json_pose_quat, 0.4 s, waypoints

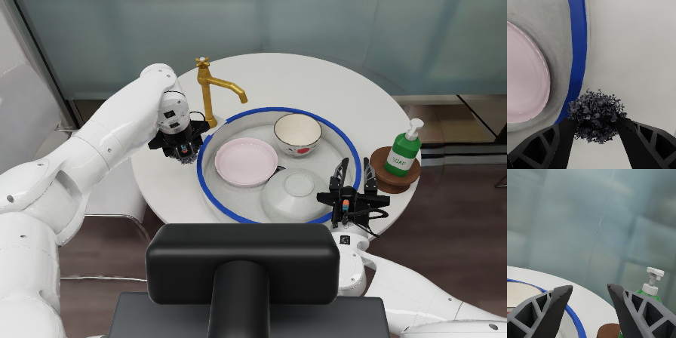R 491 -237 194, 96 -21 17, -25 -93 27, 32. L 597 169 114, 26 -1 -97, -37 92 -11, 31. Camera -54 -11 818, 65 0 -76, 1 -100 0
{"right": {"position": [0.491, -0.237, 0.194], "rotation": [0.187, 0.643, 0.022, 0.742], "gripper": 0.032}, "left": {"position": [0.597, 0.169, 0.114], "rotation": [0.127, -0.195, 0.972, -0.032], "gripper": 0.031}}

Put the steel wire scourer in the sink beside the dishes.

{"right": {"position": [0.527, -0.292, 0.172], "rotation": [0.199, 0.663, -0.101, 0.714]}, "left": {"position": [0.570, 0.095, 0.125], "rotation": [0.122, -0.059, 0.989, -0.051], "gripper": 0.000}}
